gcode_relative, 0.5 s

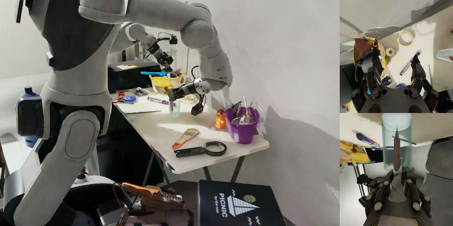R 340 -1 101, -48 77 -43, -85 -53 0, 20. L 435 187 175, 61 -20 -77, -41 -91 -9, 76. Camera -223 -1046 536, 43 81 -41, 88 -47 0

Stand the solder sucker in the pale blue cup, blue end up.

T1 G91 G1 X0.7 Y-36.8 Z26.0 A-1.2 B-5.5 C6.8 S30.0
T2 G91 G1 X-21.1 Y-26.8 Z-37.6 A8.3 B12.5 C-12.6 S47.4
